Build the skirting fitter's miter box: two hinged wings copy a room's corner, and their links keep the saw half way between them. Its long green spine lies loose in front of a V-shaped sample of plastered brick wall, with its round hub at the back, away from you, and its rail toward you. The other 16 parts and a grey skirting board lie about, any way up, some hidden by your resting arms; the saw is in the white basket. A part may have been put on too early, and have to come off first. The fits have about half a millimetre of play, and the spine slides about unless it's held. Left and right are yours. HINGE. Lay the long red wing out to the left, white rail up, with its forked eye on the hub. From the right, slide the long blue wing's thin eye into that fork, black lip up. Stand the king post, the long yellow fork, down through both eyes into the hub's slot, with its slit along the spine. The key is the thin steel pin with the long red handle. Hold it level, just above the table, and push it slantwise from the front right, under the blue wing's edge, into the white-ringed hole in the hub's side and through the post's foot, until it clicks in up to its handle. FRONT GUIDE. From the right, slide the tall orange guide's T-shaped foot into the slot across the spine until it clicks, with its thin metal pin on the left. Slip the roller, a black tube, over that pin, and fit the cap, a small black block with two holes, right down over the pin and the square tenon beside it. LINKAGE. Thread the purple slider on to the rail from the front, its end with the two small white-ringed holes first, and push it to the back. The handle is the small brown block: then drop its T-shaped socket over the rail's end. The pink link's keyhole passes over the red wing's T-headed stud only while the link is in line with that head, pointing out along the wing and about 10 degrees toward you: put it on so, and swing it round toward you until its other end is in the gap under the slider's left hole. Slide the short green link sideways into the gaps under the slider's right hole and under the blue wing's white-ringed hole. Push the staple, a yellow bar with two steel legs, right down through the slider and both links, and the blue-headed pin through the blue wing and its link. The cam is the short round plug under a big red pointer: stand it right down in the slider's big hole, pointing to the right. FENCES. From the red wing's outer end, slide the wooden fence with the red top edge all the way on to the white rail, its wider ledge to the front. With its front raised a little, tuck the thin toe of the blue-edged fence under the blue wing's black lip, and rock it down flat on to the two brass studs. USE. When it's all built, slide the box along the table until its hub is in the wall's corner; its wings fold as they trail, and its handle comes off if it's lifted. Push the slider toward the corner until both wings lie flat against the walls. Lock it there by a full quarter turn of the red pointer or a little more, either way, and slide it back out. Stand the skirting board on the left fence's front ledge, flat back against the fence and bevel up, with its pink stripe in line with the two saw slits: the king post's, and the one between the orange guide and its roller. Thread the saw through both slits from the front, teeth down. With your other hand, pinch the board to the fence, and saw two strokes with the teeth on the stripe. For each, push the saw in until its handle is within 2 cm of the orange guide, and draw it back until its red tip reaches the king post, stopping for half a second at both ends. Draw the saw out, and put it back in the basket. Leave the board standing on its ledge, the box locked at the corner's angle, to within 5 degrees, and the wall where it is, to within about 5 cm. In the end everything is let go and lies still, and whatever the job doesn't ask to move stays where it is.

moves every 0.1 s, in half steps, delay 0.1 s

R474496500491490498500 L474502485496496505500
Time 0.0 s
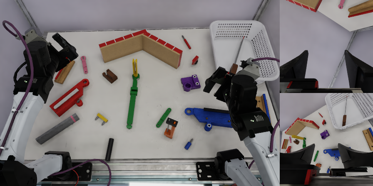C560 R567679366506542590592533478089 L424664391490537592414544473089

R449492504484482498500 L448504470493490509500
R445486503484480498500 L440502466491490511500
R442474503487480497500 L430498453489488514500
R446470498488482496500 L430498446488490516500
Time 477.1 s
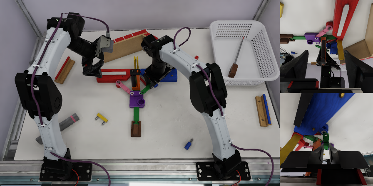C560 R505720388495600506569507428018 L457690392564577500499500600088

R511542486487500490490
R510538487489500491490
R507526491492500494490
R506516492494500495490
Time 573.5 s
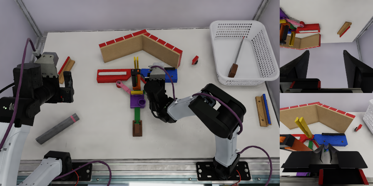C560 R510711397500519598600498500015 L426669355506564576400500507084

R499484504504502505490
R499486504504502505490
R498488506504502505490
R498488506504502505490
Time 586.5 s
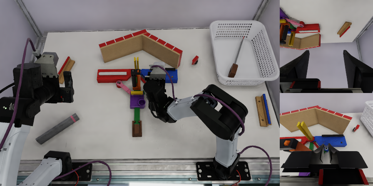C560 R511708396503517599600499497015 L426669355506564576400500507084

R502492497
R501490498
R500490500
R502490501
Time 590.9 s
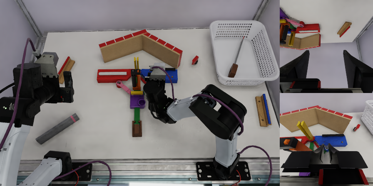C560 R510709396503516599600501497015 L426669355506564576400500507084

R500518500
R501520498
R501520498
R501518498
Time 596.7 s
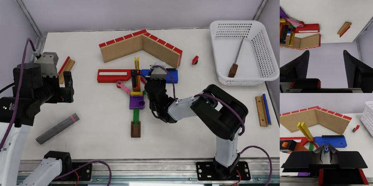C560 R511708397502516599600500498015 L426669355506564576400500507084

R497504500
R497504500
R499504502
R499504502
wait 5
R500498497
R501492493498502499490
R501492493
R501494493
R504496495
R506498495
R506500495
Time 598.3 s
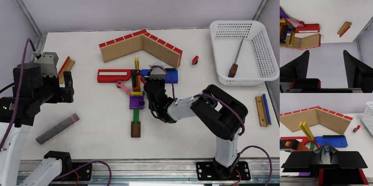C560 R510708396502516599600500498015 L426669355506564576400500507084

R506502495
R506504495
R506506495
R506506495
R506506495
R506506495
R506506495
R506506495
R505506496
R505506496
R505506496
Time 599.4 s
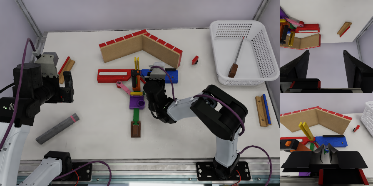C560 R510708396502516599600500498015 L426669355506564576400500507084

R504506498
R504506498
R504506498
R502506497
R502506497
R504506498
R502504497
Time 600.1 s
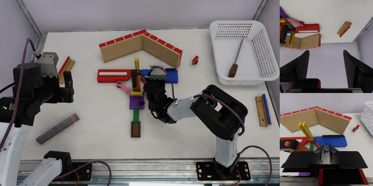C560 R511708396503516599600500497015 L426669355506564576400500507084

hold
hold
hold
hold
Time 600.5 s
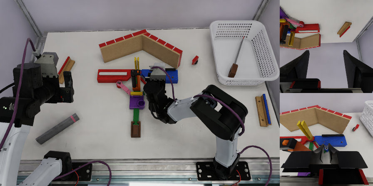C560 R511709396503517599600499497015 L426669355506564576400500507084

hold
R500500500499498502490
R500504500
R500506500
R499506502
R498506503
R496508502
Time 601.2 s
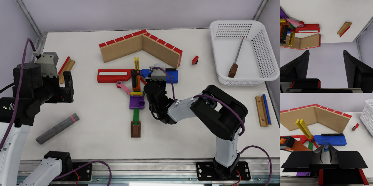C560 R511710395503517598600499497015 L426669355506564576400500507084

R495510504
R495514504499498502490
R496518502
R496522502
R496526502
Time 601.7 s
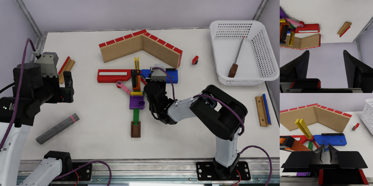C560 R511710395503517598600500497015 L426669355506564576400500507084

R497528500
R499524502
R500524500
R500522500
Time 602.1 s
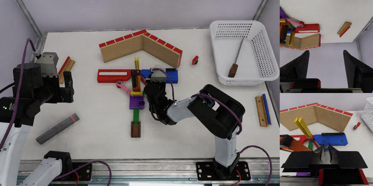C560 R511711395503517599600501497015 L426669355506564576400500507084

R500522500
R500520500495498496490
R500520500495498496490
R500518500495498496490
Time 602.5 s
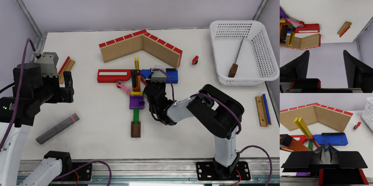C560 R511712395503517599600501497015 L426669355506564576400500507084

R500514500
R500508500
R500506500
R500506500
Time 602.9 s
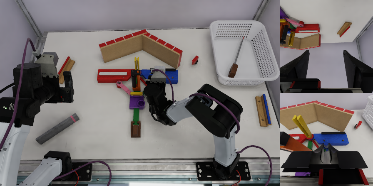C560 R511713395503518598600500497015 L426669355506564576400500507084

R500504500
hold
hold
hold
hold
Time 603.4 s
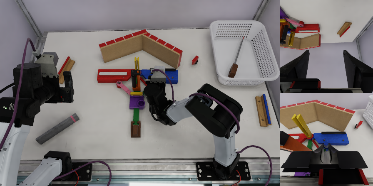C560 R511714396502518598600500498015 L426669355506564576400500507084

R501504498
R500508497
R501512496
R501516496497500498490
R501516496
R504514495
R504514495
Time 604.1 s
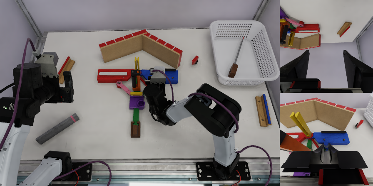C560 R511715395502519598600500498015 L426669355506564576400500507084

R504514495497500498490
R502510497
R502506497500500500490
R501504498
R501502498
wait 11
R501502498500500500524
R501502498500500500524
R501502498500500500522
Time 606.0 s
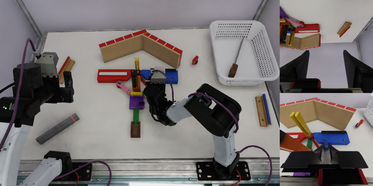C560 R512716395502520598600499498026 L426669355506564576400500507084

R494486505505500504500
R488474509507500508500
R488474509508500509500
R488474509507500508500
R489464504507500508500
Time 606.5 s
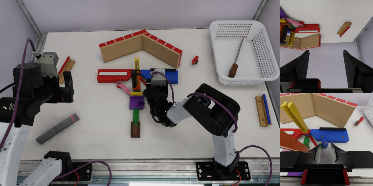C560 R513719394503522597600496498038 L426669355506564576400500507084

R490458497507500508500
R490444490507500508500
R492430481505500506500
R495416486504504505500
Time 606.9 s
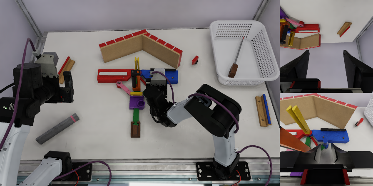C560 R511716393501521598600498499038 L426669355506564576400500507084

R501412493500506503500
R504400521494510501500
R507388541490512500500
R521376554486514499500
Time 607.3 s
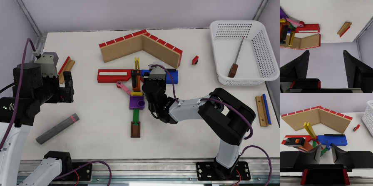C560 R508702394500519598600502500038 L426669355506564576400500507084

R540378556481516498500
R562396558474516498500
R573414559468516498500
R580448554464516500500
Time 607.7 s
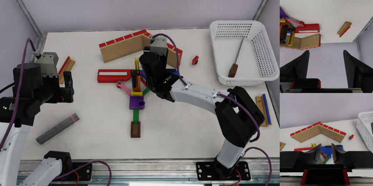C560 R511680406507523597599506491038 L426669355506564576400500507084

R582476548462516503500
R577508544460516502500
R550536524464510497500
R553546523464510500500
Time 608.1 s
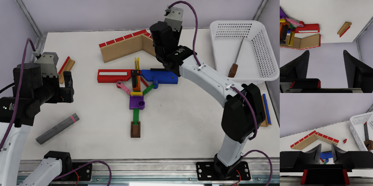C560 R521668415514531594598511482038 L426669355506564576400500507084

R560540524465514506500
R571526539467518510500
R587528542467522513500
R590540534465524513500
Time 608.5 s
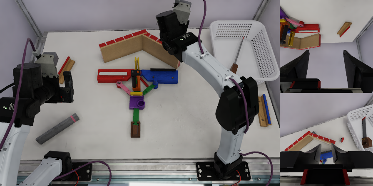C560 R529672422519544588596510474038 L426669355506564576400500507084

R578550520463520512500
R571562512462520513500
R569574505460518512500
R567574501463518512500
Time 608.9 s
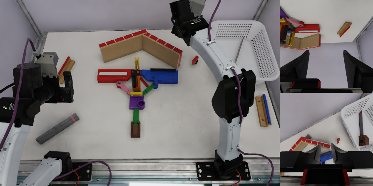C560 R542675429526556579591513461038 L426669355506564576400500507084

R562582498461518511500
R556588493463518509500
R552590492463516509500
R548594487464516507500
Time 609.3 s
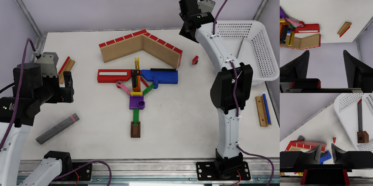C560 R552687432529570565586510450038 L426669355506564576400500507084

R544588486467516507500
R538576484471514505500
R531560483475512506500
R525546484479510504500
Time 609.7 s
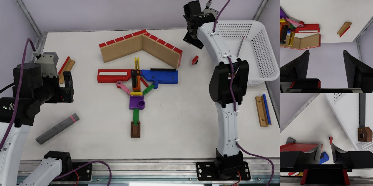C560 R558700431531580552582505444038 L426669355506564576400500507084

R525536484482508504500
R524532486483508502500
R522528484486508502500
R521528486487508500500
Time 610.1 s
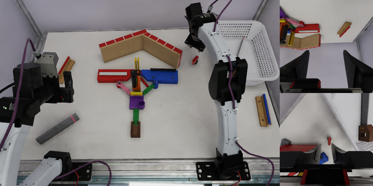C560 R559705431530583547581503441038 L426669355506564576400500507084

R519526485487506500500
R519528485487506500500
R521530486484506501500
R521524486487506500500
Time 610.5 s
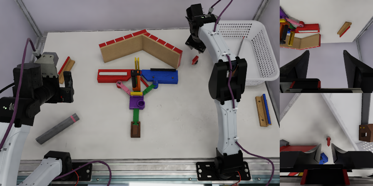C560 R561708430530585544580502440038 L426669355506564576400500507084

R518518486490506500500
R514512485491506498500
R514508485493504499500
R514508485491504498500
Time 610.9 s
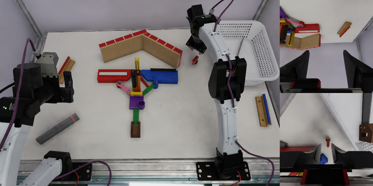C560 R561709430530586542579502439038 L426669355506564576400500507084

R513508487491504498500
R513508487493504499500
R509506492
R506504495
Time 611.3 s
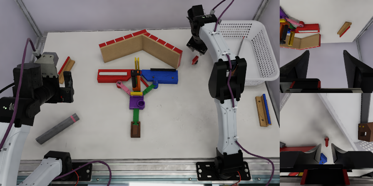C560 R562710429531587539578500438038 L426669355506564576400500507084

R502502497
hold
hold
hold
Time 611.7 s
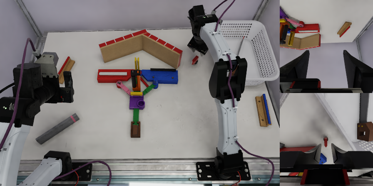C560 R563710428531587538578499437038 L426669355506564576400500507084

hold
R498516509502500501500
R499528514506500502500
R500534520506500502500
R501540516
R501526516506500502500
R500524513506500502500
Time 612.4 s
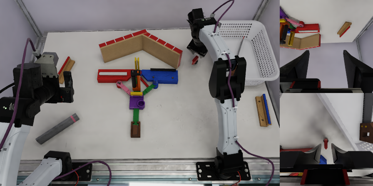C560 R563715429531587538578499437038 L426669355506564576400500507084

R500514510
R500512510
R501512508503498502500
R501510508
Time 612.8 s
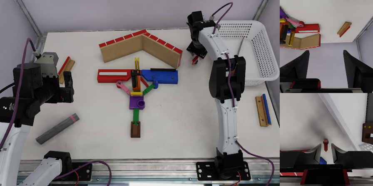C560 R563718429531587537578499437038 L426669355506564576400500507084

R502510507
R502512504
R500512503
R499504504
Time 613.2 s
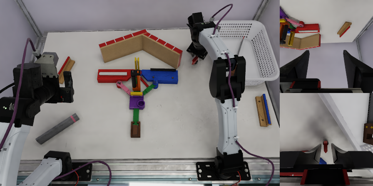C560 R564720428531588537578499437038 L426669355506564576400500507084

R498496509
R499494507
R499494507
R499494504
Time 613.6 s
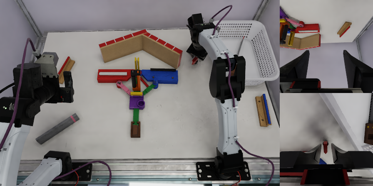C560 R564722429531588537578499437038 L426669355506564576400500507084

R501488506
R500490503
R502488501
R502488501
